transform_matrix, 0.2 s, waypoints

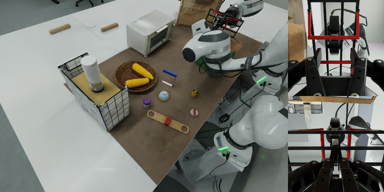R 437 61 344, -5 100 1, -100 -5 0, 9. L 438 113 347, 6 -100 0, 0 0 100, 55. Camera 241 956 716, 35 -45 -82, -73 -68 6
right matrix: 0.001 -0.999 -0.052 0.437 0.008 -0.052 0.999 0.061 -1.000 -0.002 0.008 0.344; gripper: 0.009
left matrix: 0.998 -0.005 0.064 0.438 0.064 0.003 -0.998 0.113 0.004 1.000 0.003 0.347; gripper: 0.055

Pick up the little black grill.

right matrix: 0.001 -0.999 -0.051 0.436 0.005 -0.051 0.999 0.060 -1.000 -0.001 0.005 0.344; gripper: 0.000
left matrix: 0.979 -0.202 0.018 0.430 0.009 -0.046 -0.999 0.136 0.203 0.978 -0.043 0.349; gripper: 0.056
